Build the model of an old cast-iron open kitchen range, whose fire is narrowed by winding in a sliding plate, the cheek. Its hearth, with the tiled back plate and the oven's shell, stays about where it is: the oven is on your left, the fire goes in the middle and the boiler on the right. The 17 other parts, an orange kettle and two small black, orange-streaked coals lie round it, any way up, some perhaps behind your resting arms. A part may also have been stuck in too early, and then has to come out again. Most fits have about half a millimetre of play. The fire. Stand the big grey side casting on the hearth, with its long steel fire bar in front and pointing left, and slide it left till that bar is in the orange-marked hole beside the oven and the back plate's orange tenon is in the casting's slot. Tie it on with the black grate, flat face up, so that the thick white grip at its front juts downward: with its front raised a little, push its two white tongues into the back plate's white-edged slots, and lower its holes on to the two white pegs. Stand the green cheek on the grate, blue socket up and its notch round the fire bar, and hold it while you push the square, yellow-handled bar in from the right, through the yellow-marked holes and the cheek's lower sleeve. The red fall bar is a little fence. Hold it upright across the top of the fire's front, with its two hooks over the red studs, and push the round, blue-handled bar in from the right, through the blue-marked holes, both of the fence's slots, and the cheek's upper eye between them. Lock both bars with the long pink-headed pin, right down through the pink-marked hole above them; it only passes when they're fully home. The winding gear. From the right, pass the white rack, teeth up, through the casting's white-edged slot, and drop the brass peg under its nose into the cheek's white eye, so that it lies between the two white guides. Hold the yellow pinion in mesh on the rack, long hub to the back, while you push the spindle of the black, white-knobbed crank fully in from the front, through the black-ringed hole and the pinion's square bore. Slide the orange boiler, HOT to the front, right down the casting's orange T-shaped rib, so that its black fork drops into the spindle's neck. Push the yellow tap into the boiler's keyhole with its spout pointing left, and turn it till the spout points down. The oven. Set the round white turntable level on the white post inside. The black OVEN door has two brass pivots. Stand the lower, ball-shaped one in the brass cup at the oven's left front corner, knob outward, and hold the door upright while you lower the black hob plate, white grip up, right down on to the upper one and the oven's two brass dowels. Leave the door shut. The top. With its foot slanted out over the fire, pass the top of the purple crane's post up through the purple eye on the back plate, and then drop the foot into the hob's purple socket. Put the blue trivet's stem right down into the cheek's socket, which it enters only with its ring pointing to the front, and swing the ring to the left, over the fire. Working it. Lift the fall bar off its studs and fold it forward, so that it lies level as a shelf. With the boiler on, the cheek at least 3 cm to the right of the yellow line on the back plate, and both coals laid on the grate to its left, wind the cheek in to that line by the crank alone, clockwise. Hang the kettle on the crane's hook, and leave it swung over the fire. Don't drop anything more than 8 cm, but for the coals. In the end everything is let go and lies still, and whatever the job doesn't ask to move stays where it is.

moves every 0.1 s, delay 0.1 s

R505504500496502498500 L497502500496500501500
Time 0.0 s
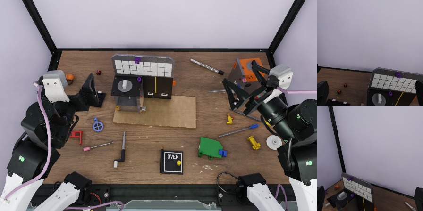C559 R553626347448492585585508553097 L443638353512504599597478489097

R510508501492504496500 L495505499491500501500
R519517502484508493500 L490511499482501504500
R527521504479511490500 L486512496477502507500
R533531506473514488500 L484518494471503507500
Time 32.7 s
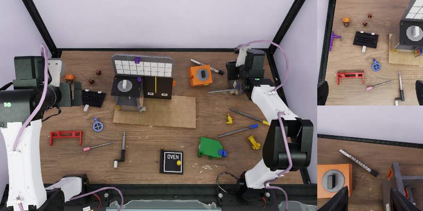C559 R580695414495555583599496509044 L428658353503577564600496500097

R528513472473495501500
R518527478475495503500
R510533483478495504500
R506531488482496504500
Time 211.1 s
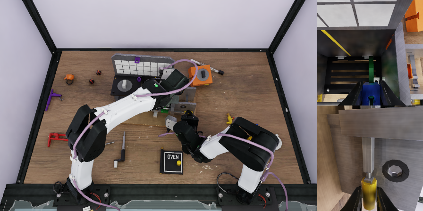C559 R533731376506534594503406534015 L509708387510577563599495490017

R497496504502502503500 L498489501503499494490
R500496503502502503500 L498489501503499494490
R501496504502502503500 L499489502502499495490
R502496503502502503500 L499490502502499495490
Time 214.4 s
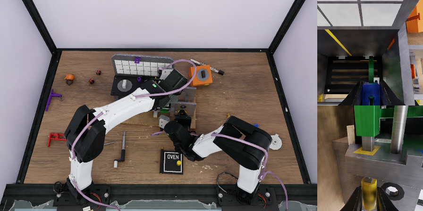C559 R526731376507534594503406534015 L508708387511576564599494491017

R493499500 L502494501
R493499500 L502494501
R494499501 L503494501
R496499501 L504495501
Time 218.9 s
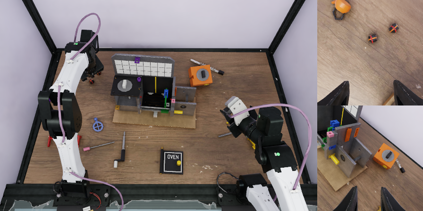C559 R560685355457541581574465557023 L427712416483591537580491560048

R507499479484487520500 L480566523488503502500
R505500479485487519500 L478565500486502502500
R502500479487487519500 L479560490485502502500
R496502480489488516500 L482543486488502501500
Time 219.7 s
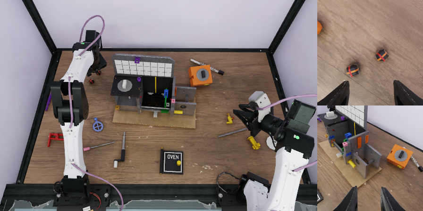C559 R567679351440539569573492568023 L425726431483590539580489559048

R493507489495496508500 L486529475486501502500
R495507491496497506500 L486529475486501502500
R497508492495498505500 L486529475486501502500
R497508493495499505500 L486529475486501502500
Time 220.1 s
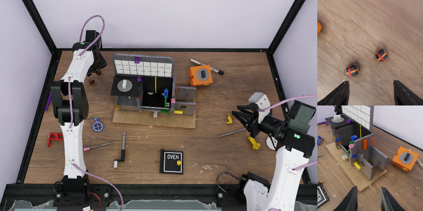C559 R566679349436537567571494571023 L425726432483590539580489559048

R498508493495499505500 L485529475486501502500
R498508493495499505500 L486528476487501502500
R498508493495499505500 L489522480489501501500
R498508493495499505500 L494517485491502501500
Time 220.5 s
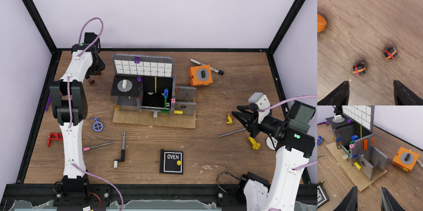C559 R565679349436537567570494571023 L423730429482592535580492560048

R498508493495499505500 L496515486492502501500
R498508493495499505500 L496515486492502501500
R498508494495499505500 L496515486492501501500
R498507495496499504500 L496515486492501500500
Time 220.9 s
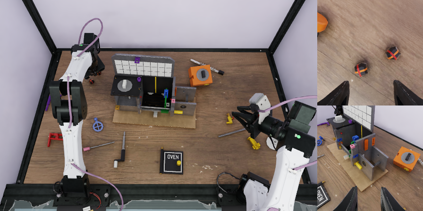C559 R565679349435537566570496571023 L423730429482592535580493559048

R498506497497499503500 L496515487492501500500
R498506498497500502500 L496515487492501500500
R499505498 L496515487492501500500
R499506498 L496515487492501500500
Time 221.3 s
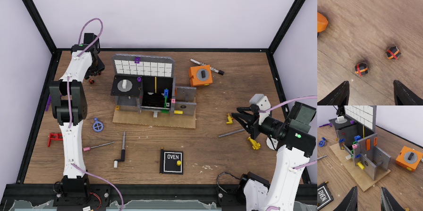C559 R565680348434536566570498572023 L423730429482592535580493559048

R499506498 L496515487492501500500
R499505498 L497514488493501500500
R499505498 L498513490494501500500
R499506498 L498513491494501500500
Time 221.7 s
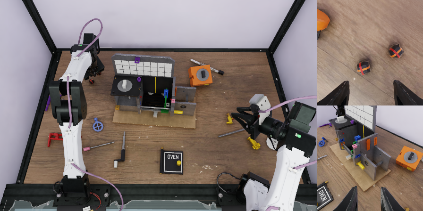C559 R565680348434537566570498572023 L422730428482593533580494559048

R499505499 L498513491494501500500
R499505499 L498513491494501500500
R499505499 L498513491494501500500
R499505499 L498513491495501500500
R499505499 L498512492495501500500
R499505499 L498510493496500500500
R499505499 L498508495497500500500
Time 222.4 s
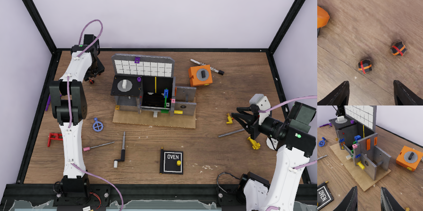C559 R565680348434537565570498572023 L422732427482593531581496559048

R499505499 L498508495497500500500
R500505499 L498508494497500500500
R500505499 L498507495497500500500
R500504499 L498508495497500500500
R500504499 L498508495497500500500
R500504499 L498508495497500500500
R500504499 L498507495497500500500
R499504499 L498507495497500500500
R499504499 L498507495497500500500
R499504499 L499507495497500500500
R500504499 L499507495497500500500
R500504499 L499507495497500500500
R500503499 L499506496
R500503499 L499505496
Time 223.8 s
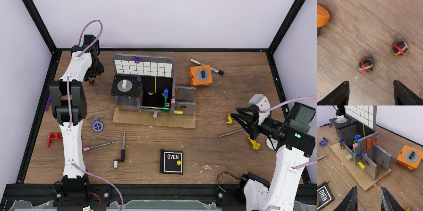C559 R565680348434537565570499572023 L422732426482594530581496559048

R500503499 L499505496
R500503499 L499503497
R500502499 L500503497
R500502499 L500502498
R499502499 L500502498
R500502499 L500502498
R500502499 L500502498
L500502498
L500502498
hold
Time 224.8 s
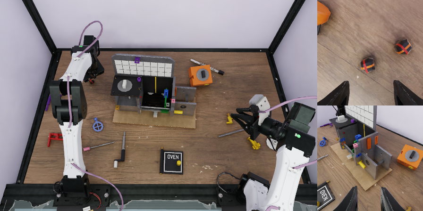C559 R565681348434537565570500572023 L422733426482594529581497559048

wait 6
L499502501
L497506502
L495512503
L493518504500499500500
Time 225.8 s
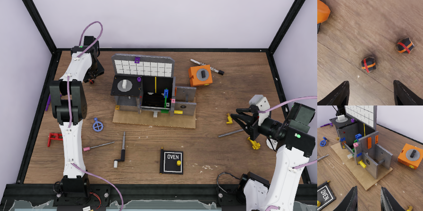C559 R565681348434537565570501571023 L422734425482594528581498559048

L494515506
L495515508
L497511509503499500500
L497510510504499500500
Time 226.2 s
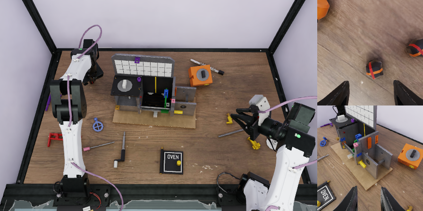C559 R565681348434537565570501571023 L420739425482595526580499560048

L497508509503500500500
L497508509
L497508509
L498508509503500500500
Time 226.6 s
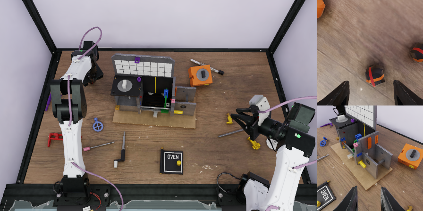C559 R565681348434537565570501571023 L419742425482595526580499560048

L498507509503500500500
L498507509
L498505508
L499503507
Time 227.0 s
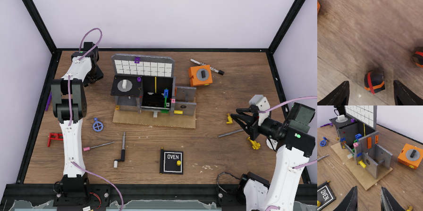C559 R565681348434537565570501571023 L419744426482595526580499560048

L499500507
L500499507503500500500
L500499507
L500499507
L500499506
L500499506
L500499506
L500499506
L500499506
L500499506
L500499506
L500499506
L500499506
L500499506
L500499505
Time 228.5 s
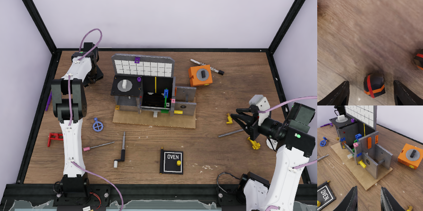C559 R565681348434537565570501571023 L418745427482595527580498560048

L500500504
L500500503
hold
hold
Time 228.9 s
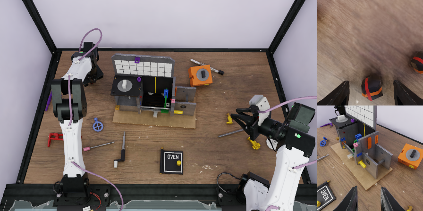C559 R565681348434537565570501571023 L418745428482594528580497560048

hold
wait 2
L500498501501499500469
L499497501501500500469
L499481502502500500481
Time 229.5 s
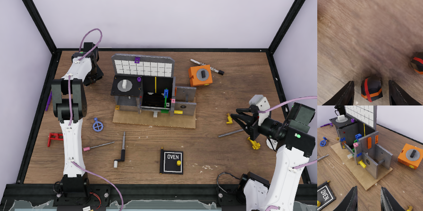C559 R565681348434537565570501571023 L418745428482594528580497560030

L499466504504500500500
L499440501504499500500
L499415498504499501500
L503410476501499501506
